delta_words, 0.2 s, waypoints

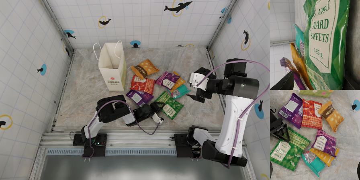R 240 594 355, -52 69 50, 26 -42 87, 96. L 147 910 382, 81 32 49, -27 95 -17, 50. Camera 943, -3 87 49, 100 3 0

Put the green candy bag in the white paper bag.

R right 0 tipaway 0 L left 3 down 6 away 4 tipleft 2 open 1
